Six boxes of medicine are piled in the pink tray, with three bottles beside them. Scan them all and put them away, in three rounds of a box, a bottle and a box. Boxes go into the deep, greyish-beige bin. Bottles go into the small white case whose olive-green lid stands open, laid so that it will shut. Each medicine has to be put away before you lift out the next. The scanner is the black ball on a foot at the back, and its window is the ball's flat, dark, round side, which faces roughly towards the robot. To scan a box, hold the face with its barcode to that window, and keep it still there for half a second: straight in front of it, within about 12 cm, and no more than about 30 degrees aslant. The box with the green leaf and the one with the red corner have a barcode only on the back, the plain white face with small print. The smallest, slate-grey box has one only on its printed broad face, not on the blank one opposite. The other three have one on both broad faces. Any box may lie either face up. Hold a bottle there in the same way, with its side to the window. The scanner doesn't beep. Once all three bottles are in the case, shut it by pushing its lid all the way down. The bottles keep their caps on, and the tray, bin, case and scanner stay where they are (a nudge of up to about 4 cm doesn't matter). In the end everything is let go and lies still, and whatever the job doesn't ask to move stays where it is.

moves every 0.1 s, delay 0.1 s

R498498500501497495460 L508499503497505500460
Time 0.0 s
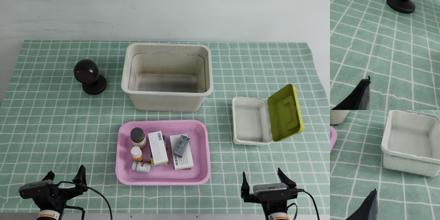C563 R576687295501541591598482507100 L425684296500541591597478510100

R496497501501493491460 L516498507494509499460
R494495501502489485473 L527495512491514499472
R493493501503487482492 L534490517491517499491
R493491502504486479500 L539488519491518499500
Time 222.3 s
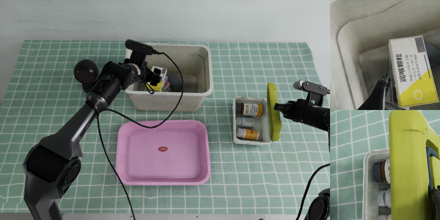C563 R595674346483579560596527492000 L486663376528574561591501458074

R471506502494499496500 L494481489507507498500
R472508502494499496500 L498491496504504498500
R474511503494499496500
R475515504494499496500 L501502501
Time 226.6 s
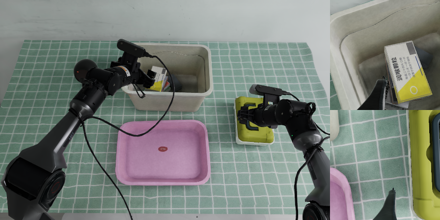C563 R572681338489593535599515492069 L484657372535568565587501451074

R501492502
R500495502
R500497501
hold
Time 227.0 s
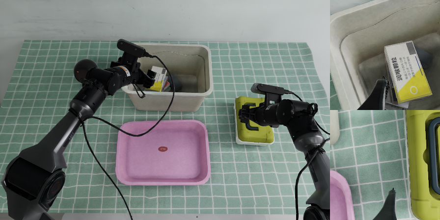C563 R573679339490592537599514492069 L484657372535568565587501451074

hold
hold
hold
hold
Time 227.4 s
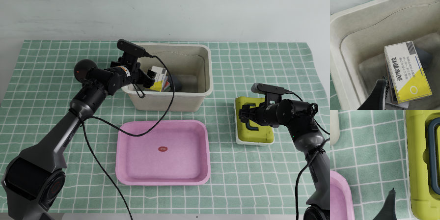C563 R573679339490592538599514492069 L484657372535568565587501451074

hold
hold
hold
hold
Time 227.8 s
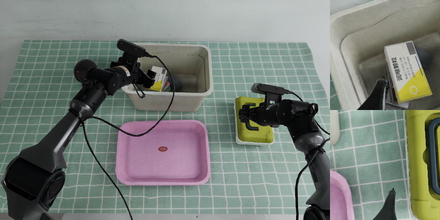C563 R573679339490592538599514492069 L484657372535568565587501451074

hold
hold
hold
hold
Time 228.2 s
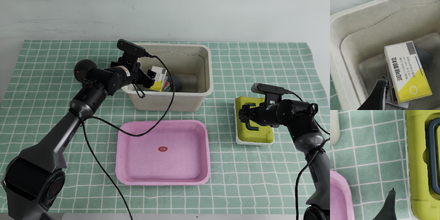C563 R573679339490592538599514492069 L484657372535568565587501451074

done
